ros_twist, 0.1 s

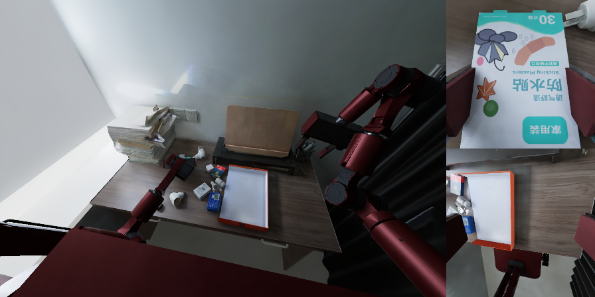R 573 -238 310, 11 25 -96, -1 -97 -26, 92. L 652 347 22, 59 17 -79, 28 -96 0, 59. Base. Head 10 42. Camera 94 11 704, 73 13 -67, 18 -98 0

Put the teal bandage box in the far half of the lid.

right_twist: {linear: {x: 0.000, y: 0.000, z: 0.000}, angular: {x: 0.00, y: 0.00, z: 0.00}}
right_gripper: {position: 0.092}
left_twist: {linear: {x: 0.000, y: 0.000, z: 0.000}, angular: {x: 0.00, y: 0.00, z: 0.00}}
left_gripper: {position: 0.051}
cmd_vel: {linear: {x: 0.000, y: 0.000}, angular: {z: 0.00}}
head: {pan: 0.00, tilt: 0.00}
